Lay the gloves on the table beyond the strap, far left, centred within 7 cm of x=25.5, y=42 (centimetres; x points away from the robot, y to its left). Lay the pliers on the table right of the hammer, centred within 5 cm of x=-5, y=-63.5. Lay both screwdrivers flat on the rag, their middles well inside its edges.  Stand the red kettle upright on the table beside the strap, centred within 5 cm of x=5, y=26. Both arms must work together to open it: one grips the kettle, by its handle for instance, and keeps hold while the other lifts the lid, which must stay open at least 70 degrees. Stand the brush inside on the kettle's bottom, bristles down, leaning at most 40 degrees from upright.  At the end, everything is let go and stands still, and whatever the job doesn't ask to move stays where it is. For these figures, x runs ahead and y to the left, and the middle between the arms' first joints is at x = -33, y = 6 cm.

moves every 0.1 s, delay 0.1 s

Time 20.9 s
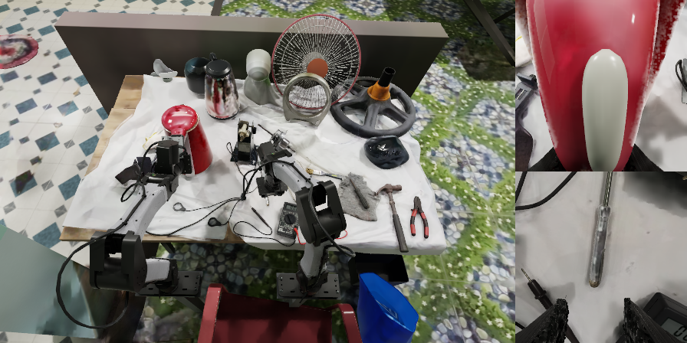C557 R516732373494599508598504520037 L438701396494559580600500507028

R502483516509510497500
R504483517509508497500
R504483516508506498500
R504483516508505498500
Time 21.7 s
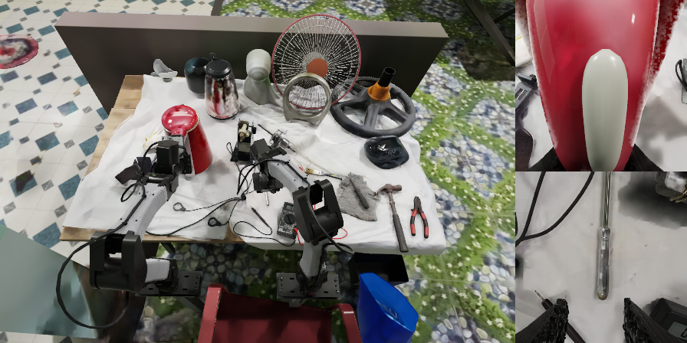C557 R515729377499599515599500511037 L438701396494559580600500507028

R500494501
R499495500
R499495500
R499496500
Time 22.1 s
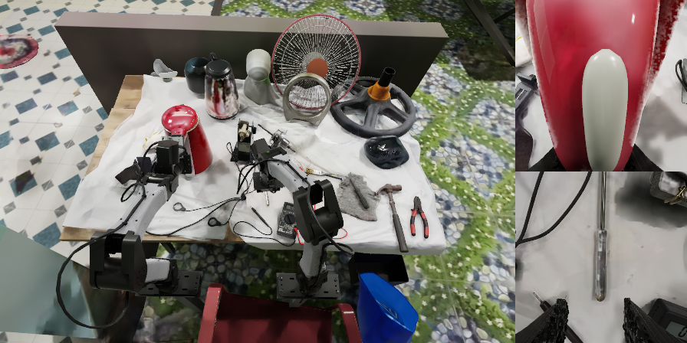C557 R515729378499599515599499510037 L438701396494559580600500507028

R499497500
hold
hold
hold
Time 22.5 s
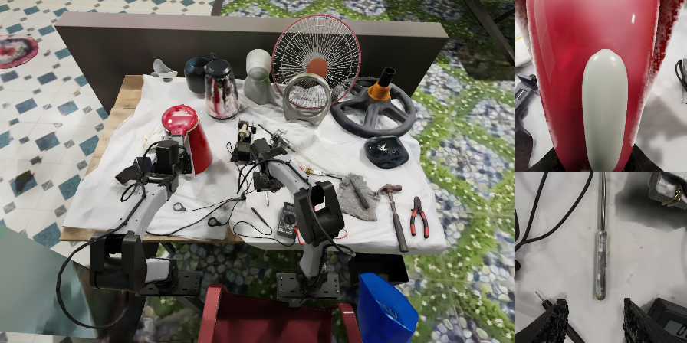C557 R515728378499599517599500510037 L438701396494559580600500507028

hold
R500509500 L499496500
R501518501 L498491500500502500490
R501531502 L497488500501505500490
R502545502498501500500 L496485499501507500490
R502550502 L496481497502510500490
R501553504 L497478495503512500490
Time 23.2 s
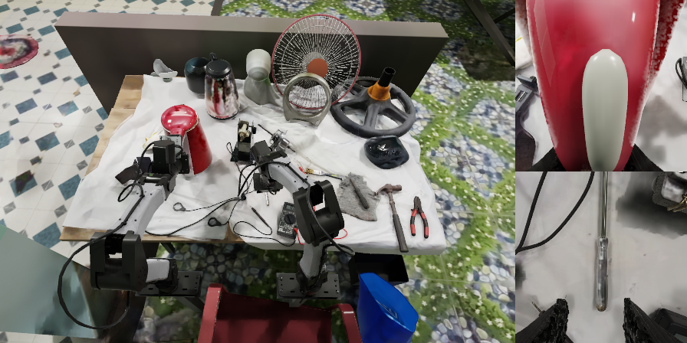C557 R515731379498598519599500510037 L437701396496559580600500504028

R501548503 L497477492504515500490
R501542501 L499475489504518499490
R501535500 L501475487505521499490
R501533497 L503475485506523499490
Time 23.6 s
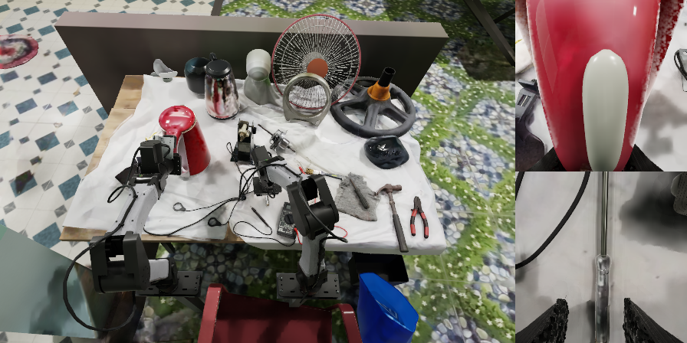C557 R515741381498598519600500509037 L432701395504560580600500495028

R502529495496500499500 L506474485507525498490
R503526493496500499500 L509474485507527498490
R503523492495500499462 L513473486508529497490
R504522491495500499462 L514473487508530497490
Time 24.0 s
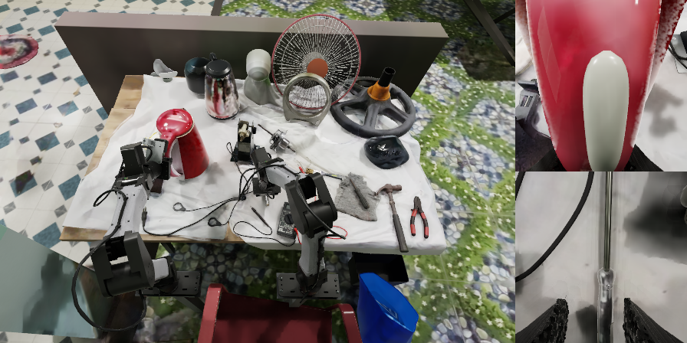C557 R514744382497598521600501509026 L426701391518560578597500478028

R504522491495500498485 L514473489508530496490
R504522490494500498500 L514473491509531495490
R504519491495500499500 L516473491509531494490
R503512494497500499500 L518473490509532493490
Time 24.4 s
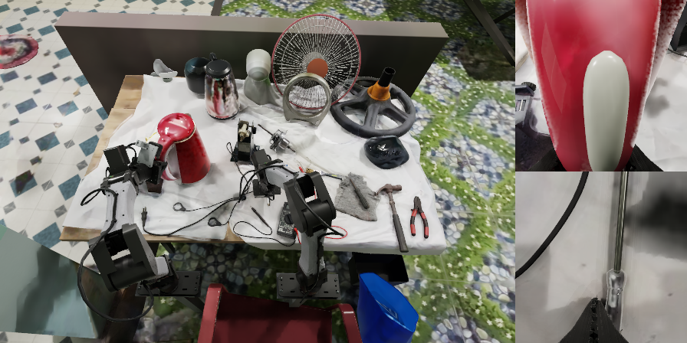C557 R515746381498598519600500509000 L423701388532560573592500460028

R503498491 L520473489509532493490
R504486488 L522473488509532492490
R504467483497500499500 L523474487509532491490
R504448479 L523474486509532490490
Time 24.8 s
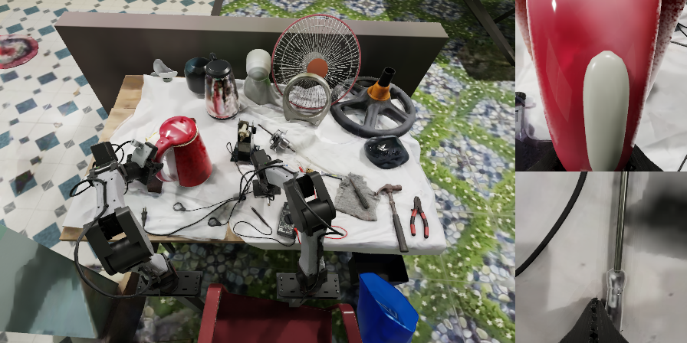C557 R515746381499598518600500509000 L421701387547560565581500441028

R506432478 L522475485509531489490
R508425482 L521476483508529488490
R524439482500498501500 L520477481507527487490
R539456481498496500500 L518479480505524487490
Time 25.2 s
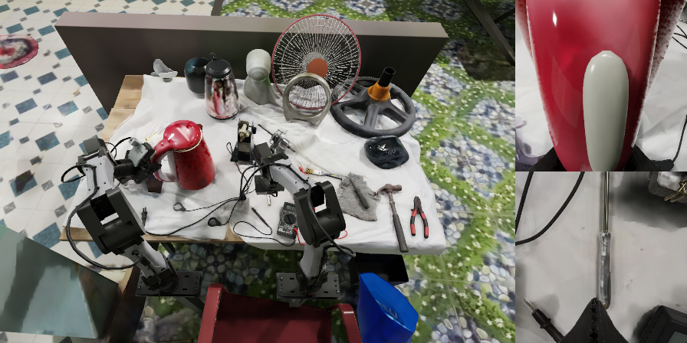C557 R517730377498598519600500509000 L420701387562558553564502423028

R561477483497494499500 L517482479503520487490
R572490485497491499500 L516485478501517487490
R576499484497487499500 L515487478499513488490
R574501486498484500500 L514489479496510488490
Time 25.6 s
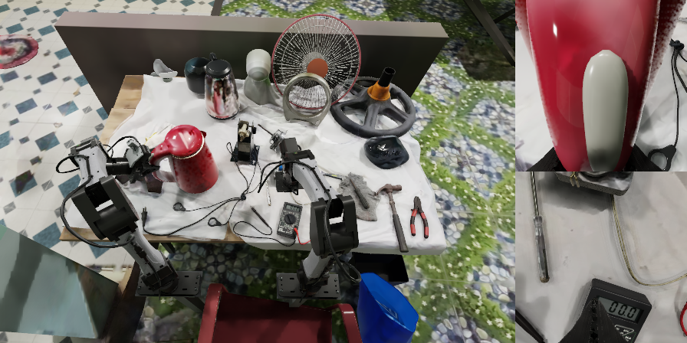C557 R538724375499598518600500506000 L419701385572555543547507412028

R571500490500482501500 L513491480494506489490
R569499493501480501500 L512493481492504489490
R568499496502480501500 L513493482491502489490
R567502498502479501500 L513493483490502489490
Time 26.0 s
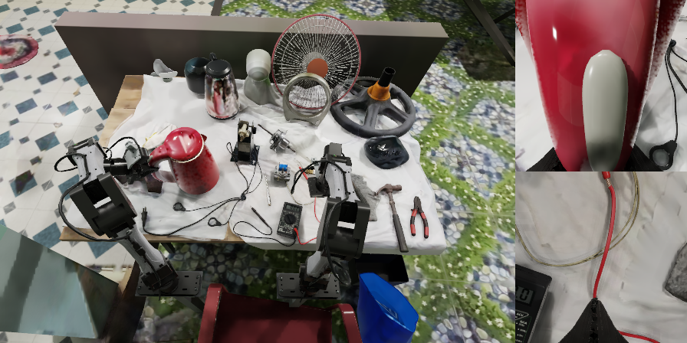C557 R565726371499599515599500511000 L419701384575553541542511410028

R568504502501479501500 L513493483489501489490
R570502505502480501500 L513493483489501489490
R561505506503481501500 L513493484489501489490
R550509504503482502500 L513493484489501489490
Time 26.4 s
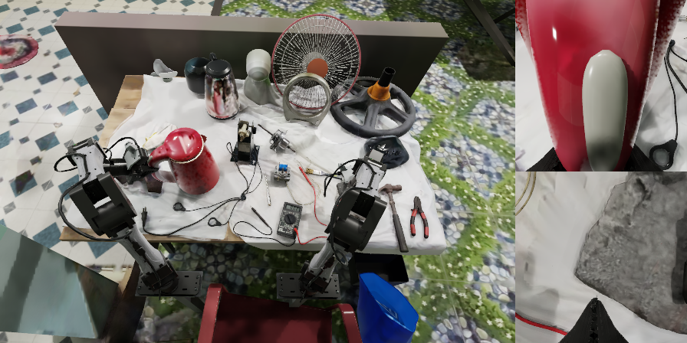C557 R591730369498599514598500520000 L419701384575552541541511410028

R528518503502484502500 L513493484489500490490
R515525505502487502500 L514493484489500490490
R504526508503490501500 L514492484488500490490
R499527507503493501500 L513493485489499490490
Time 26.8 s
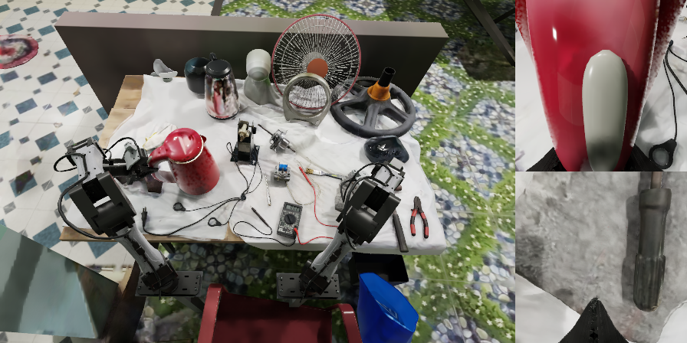C557 R603737367496599513596501529000 L419701384576552540540511409028

R496523505503494502500 L513493486490499491490
R496518505503496502500 L511493489492499492490
R496509506503496502500 L508494492494499494490
R495504505502496502500 L506495495497500496490
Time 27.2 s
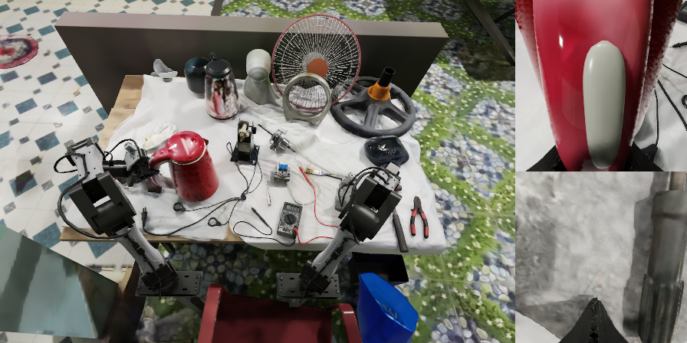C557 R604744368496599513595500531000 L421700381578551536541501409028

R494502504502496502500 L505496498
R494502503501497503500 L504496498
R493502502501497503500 L504496498
R493502502501497503500 L503496498
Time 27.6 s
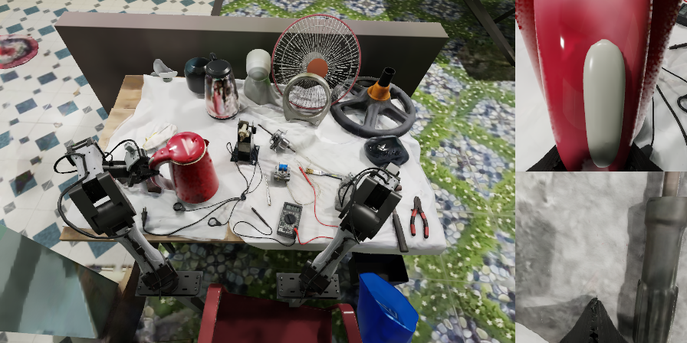C557 R604744369496599515595499532000 L421700380578551535541500409028

R494501501500497502500 L504496498
R495501500 L503496498
R497501499 L503496498
R498501499 L503496498
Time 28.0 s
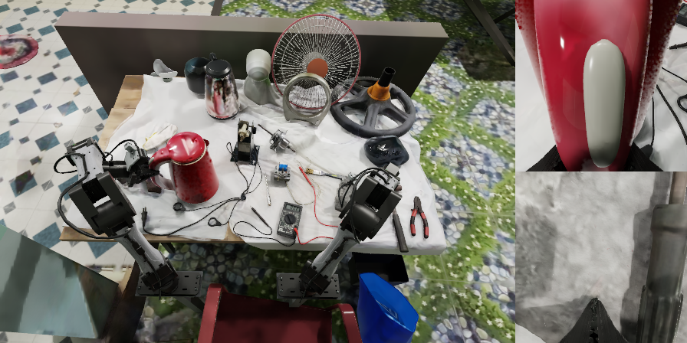C557 R603745369495599516594500534000 L421700380578551535541500409028

R498501498 L503496498
R499500498 L503496498
R499500498 L503496498
R498500498 L503497498
R499500498 L503497498
R498500498 L503497498
R499500499 L503497498
R499500498 L503497498
R499500499 L502497498
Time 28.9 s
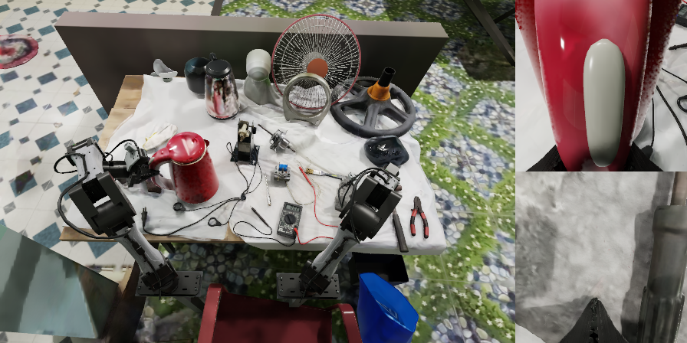C557 R603745369494599516594500534000 L421700380579550536541501409028

R499500499 L502497498
L502497498
L502498498
L502498498
L502498498
L502498498
L502498498
L501498498
L501498498
L501499498
R500488500 L501500498
R500475500 L499501497
R498458501501501500514 L498503496
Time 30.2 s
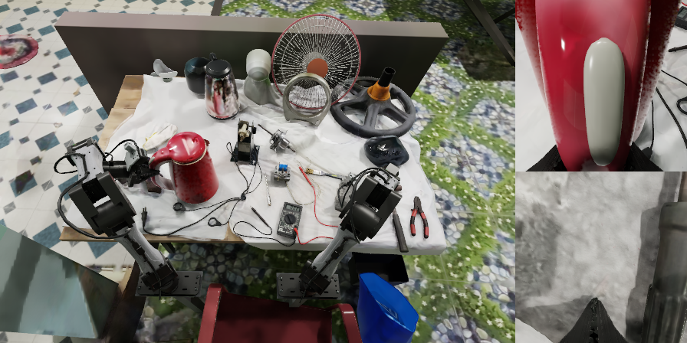C557 R602745368493599514594502534000 L421700380579550536541500409028

R499442505503501498505 L498504496
R484440507504502497500 L498504496
R469442506505503497500 L498504496
R447458504504506497509 L498504496
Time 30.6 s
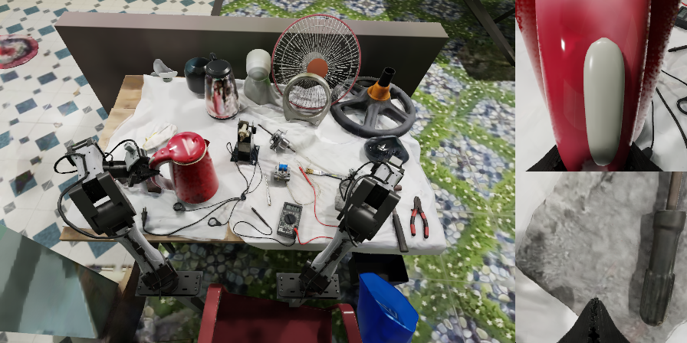C557 R599734369491599512594504535001 L421700380579550536541501409028

R435473503503509498509 L498504496
R427486501501512498510 L498504496
R428491503502514497505 L498504497
R432490506504516496508 L499504497
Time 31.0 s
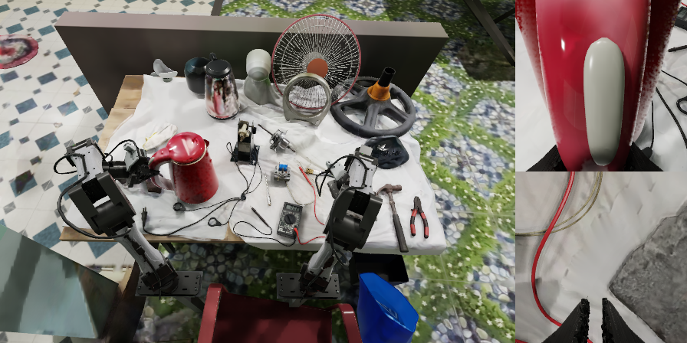C557 R574728371490599511593506536012 L421700380579549536541500409028

R434489510506517496506 L500503497
R435488515509518496509 L501503497
R435489517509519496506 L501502498
R434489517510519496509 L501502498
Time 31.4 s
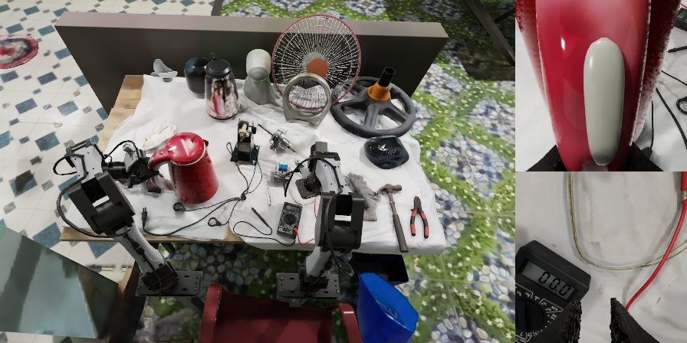C557 R548729371492599507595506531023 L421700380580549536541500409028

R433489519510519497506 L501502498
R442494523510519498507 L501502498
R449500528510518499500 L501502498
R469513527510516499500 L501502498
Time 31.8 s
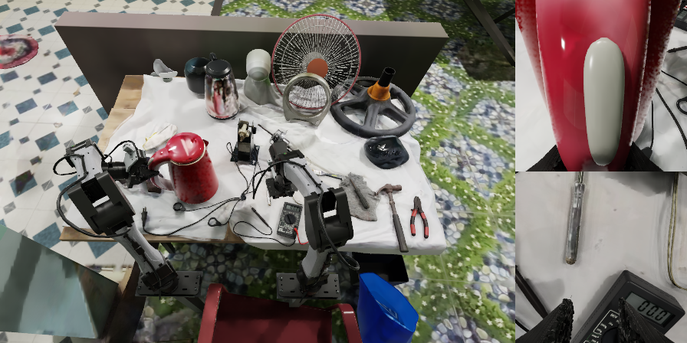C557 R524729371496600507597503524032 L421700380580548536541500409028

R481520529510513500500 L501502498
R492525530511510500500 L501502498
R497531528510508500500 L501502498
R499530524510505500500 L501502498
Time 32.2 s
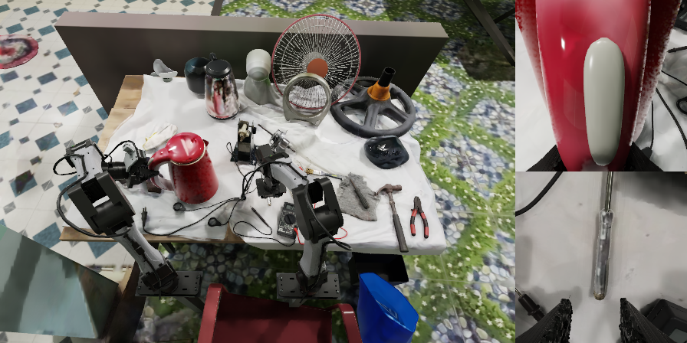C557 R517737374497600508599501515033 L421700380580548536541500409028

R499525523510504501500 L501502498
R498515524510503501500 L501502498
R498509524510503501500 L501502498
R499504521510503501500 L501502498
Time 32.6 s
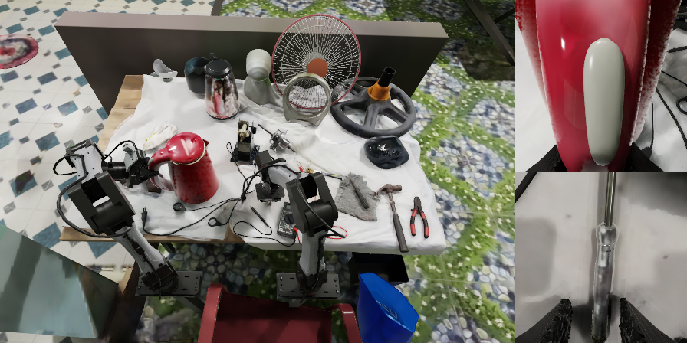C557 R517746375498600508599501514033 L421700380580548536541500409028

R500501519509503501500 L500501498
R500501519509503501500 L500502498
R500501519509503501500 L500502498
R500501519509503501500 L501501498
R500501519509503501500 L501501498
R500501519509503501500 L500501498
R500501519509503501500 L500501498
R500501519509503501500 L500501498
R500501519509503501500 L500501498
R500501519509503501500 L500501498
R500501519509503501500 L501501498
R500501519509503501500 L501501498
R500501519509503501467 L501501498
R500501519509503501467 L500501498
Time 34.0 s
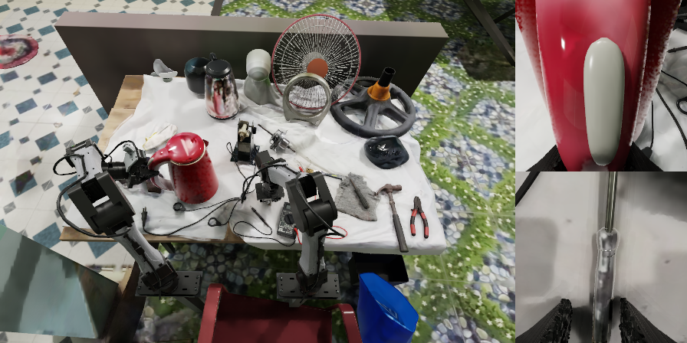C557 R517747376498600509599501514023 L421700380580548536541500409028

R500501517508503501488 L500501498
R499501516508503501491
R499501515508502501491 L501501498
R499501516508502501491
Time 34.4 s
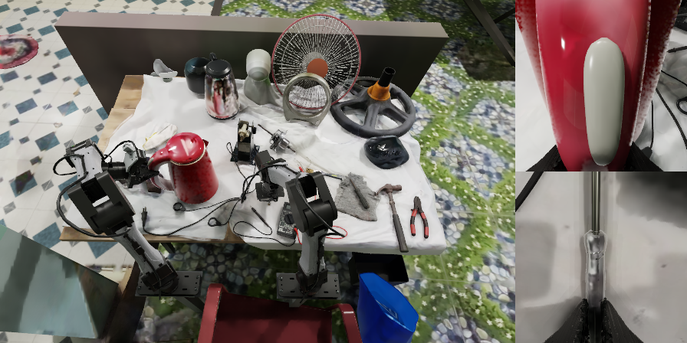C557 R517747376498600510599500513010 L421700380580548536541500409028

R500490511508502501491
R500478507508502501491
R501460500508503501491
R502443494508502501491
R506430489507502501491
R510428487506501500491
R525440490505501500491
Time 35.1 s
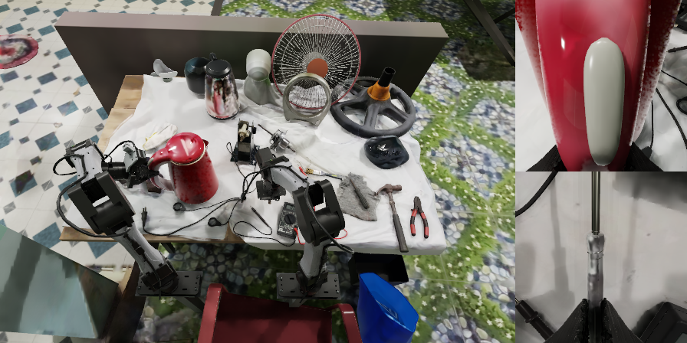C557 R518735373497599512599501513010 L421700380580549536541500409028

R540453491504500499491
R560471494502498499491
R573484497502496499491
R578495496501492499491
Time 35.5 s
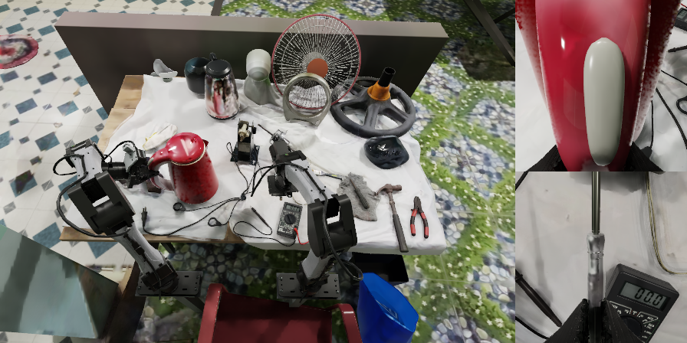C557 R531724371498599513600501509010 L421700380580549536541500409028

R576499495501489499491
R573497498503487500491
R572496501504486500491
R573498502504485500491
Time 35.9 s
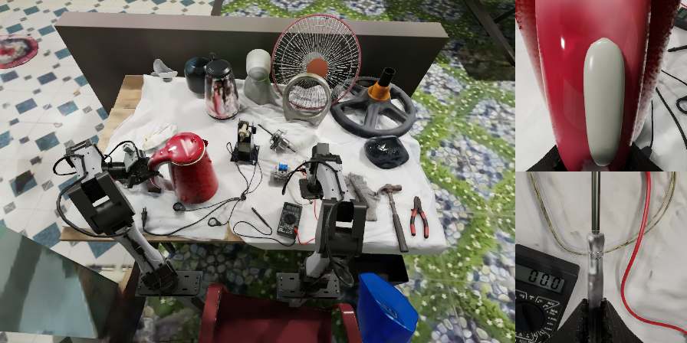C557 R558727368499600509600500509010 L421700380580549536541500409028

R573501504503485500491
R574502508503485500491
R574499511504485499491
R565502510505486499491
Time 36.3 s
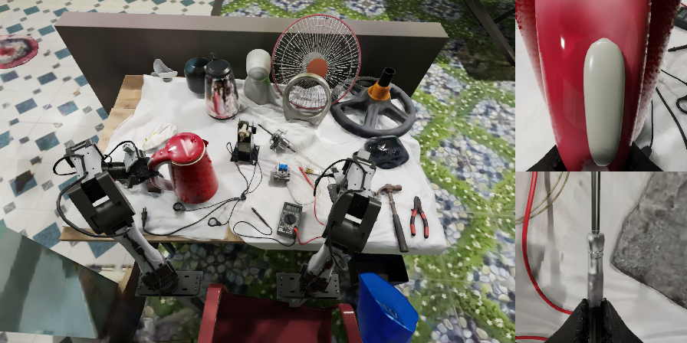C557 R580730365497600506599502514010 L421700380579549536541500409028

R555507508504487499491
R535516507504489499491
R523522510505491499491
R514522512506493498491
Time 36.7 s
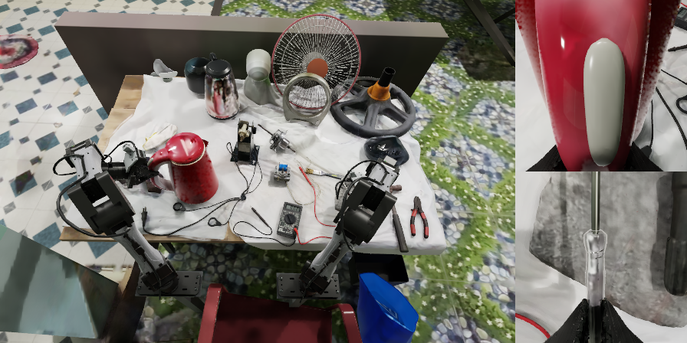C557 R598735364495600504598504521010 L420700380579549536541500409028

R509524511506495498491
R506520509506497498491
R506514509506498498491
R507505511506498498491
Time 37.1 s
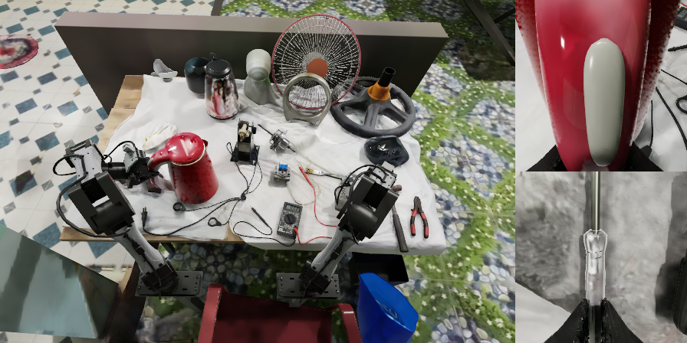C557 R600744364494600504597504525010 L420700380579549536541500409028

R507502510506498498491
R506501508505499498491
R505501507504499498491
R505501506504499498491
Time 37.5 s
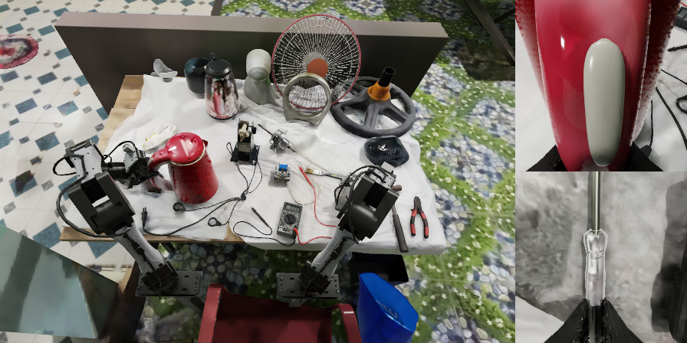C557 R600745365495600506597503526010 L420701380579549536541500409028

R505501506504499499491
R504500505503499499491
R503500504
R503500502
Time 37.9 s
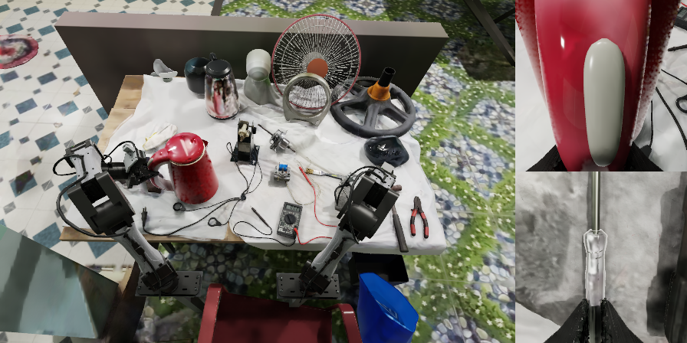C557 R601745366496600508596502527010 L420701380579549536541500409028

hold
hold
hold
hold
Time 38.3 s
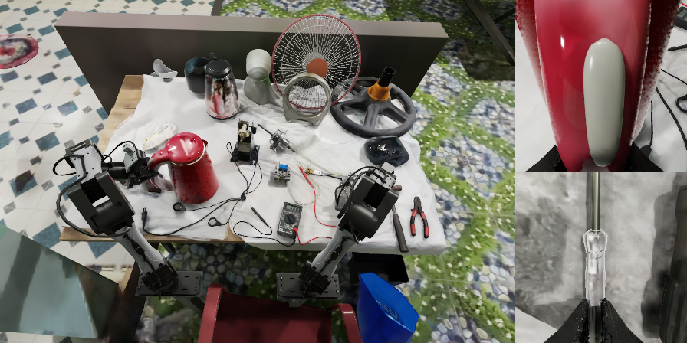C557 R601745367496600509596501527010 L420701380579549536541500409028

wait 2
R499500499500500500519
R499500499500500500519
R499500499500500500515
hold
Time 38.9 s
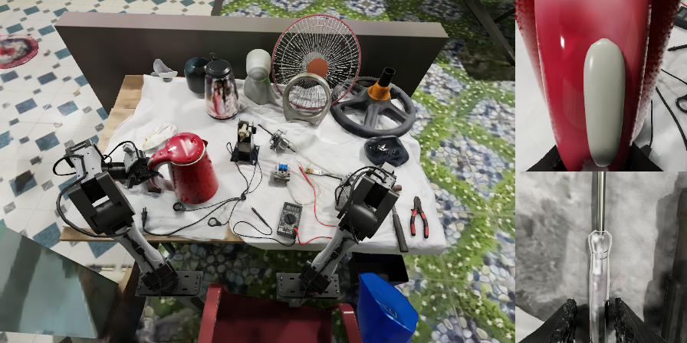C557 R601745367495599509596502527027 L420701380579549536541500409028

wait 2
R501487499
R501473499
R501453500
R500433501
R488423501503500501500
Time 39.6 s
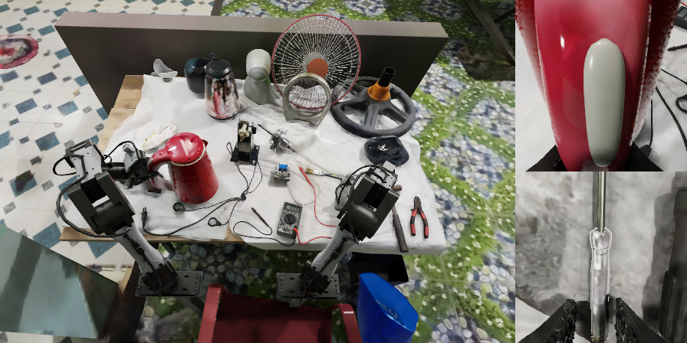C557 R601742367495600508596503527027 L420701380579549536541500409028

R473423498505500504500
R445436495508500510510
R425447496511500516510
R409455500514500520513
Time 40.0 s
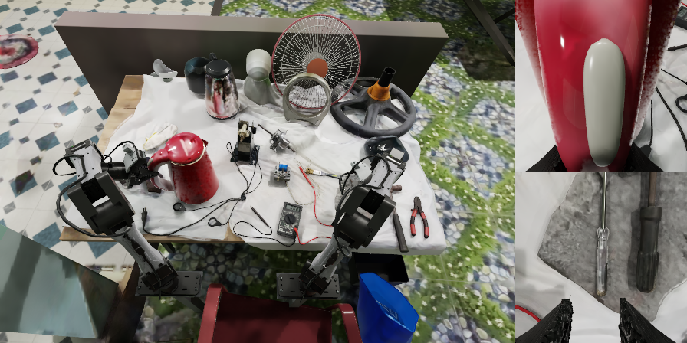C557 R596723369495599516596501528034 L420701380579549536541500409028

R403460500515501523508
R403461502517502523511
R405460504518502524508
R407459508520503523510
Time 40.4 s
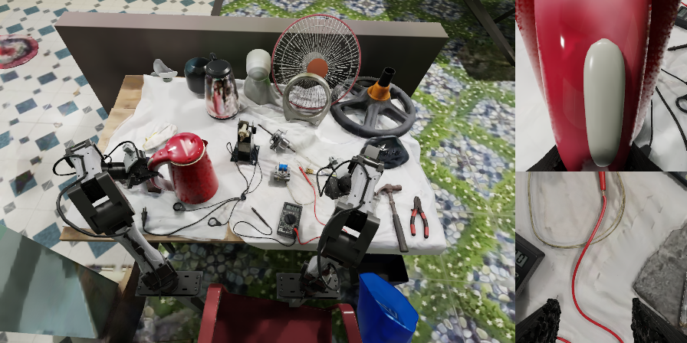C557 R568715369478593528594513533049 L420701380579549536541500409028

R410458512521504523507
R410459513521504524506
R411459514522504525500
R413459516522505525500
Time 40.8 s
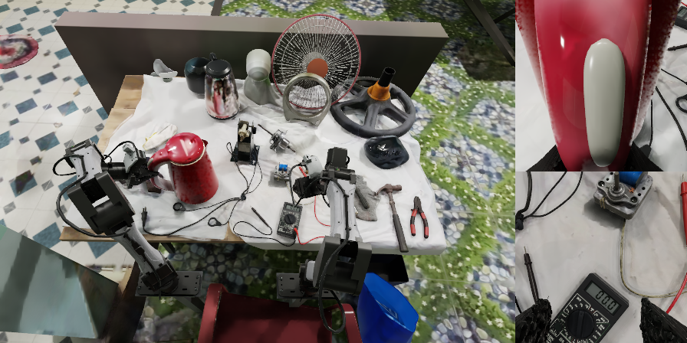C557 R540708370461582542590523538059 L420701380579549536541500409028

R413457517523505526500
R414454520524506526500
R416451522525507526500
R419448524526508526500
